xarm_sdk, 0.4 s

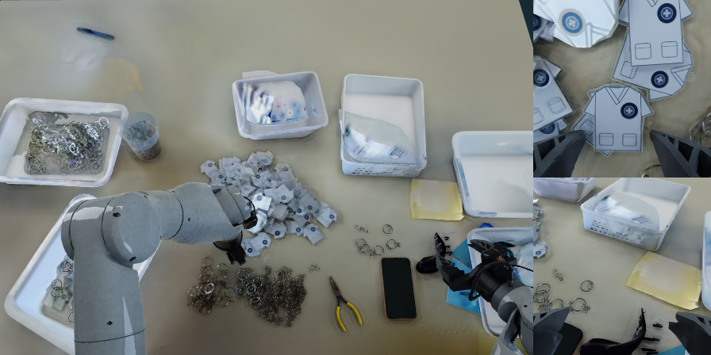R 356 -419 149, 75 29 -59, 36 -93 1, 79. L 405 97 15, 0 0 -100, -86 -51 0, 48. Camera 49 1 1190, 43 0 -91, 0 -100 0
right.set_servo_cartesian([355.8, -418.6, 149.0, 178.9, -53.8, 22.1])
right.set_gripper_position(850)
left.set_servo_cartesian([404.5, 96.8, 14.9, -179.9, 0.2, -59.1])
left.set_gripper_position(521)

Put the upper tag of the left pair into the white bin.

left.set_servo_cartesian([406.2, 96.8, 15.1, -179.9, 0.2, -59.0])
left.set_gripper_position(0)
